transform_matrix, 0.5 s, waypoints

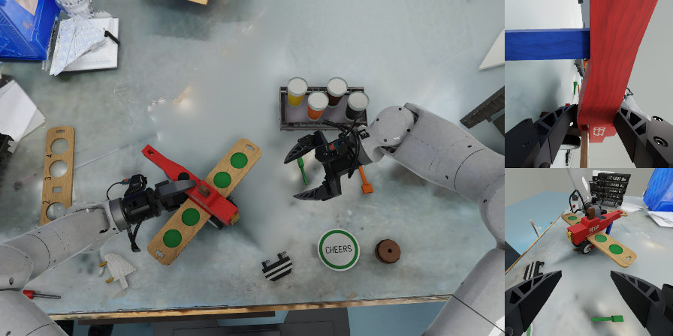R 418 -111 134, -14 78 -61, 98 18 0, 82. L 420 133 86, 33 -95 0, 0 0 100, 59. Camera 120 6 1026, 34 -2 -94, -5 -100 0
right matrix: -0.110 0.984 -0.139 0.418 0.604 0.177 0.777 -0.111 0.789 0.002 -0.614 0.134; gripper: 0.082
left matrix: 0.945 -0.001 0.326 0.420 0.326 -0.004 -0.945 0.133 0.002 1.000 -0.003 0.086; gripper: 0.059

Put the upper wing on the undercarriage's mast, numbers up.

right matrix: -0.110 0.984 -0.138 0.418 0.604 0.177 0.777 -0.111 0.789 0.002 -0.614 0.134
left matrix: 0.945 -0.008 0.328 0.405 0.328 0.000 -0.945 0.182 0.008 1.000 0.002 0.089; gripper: 0.060
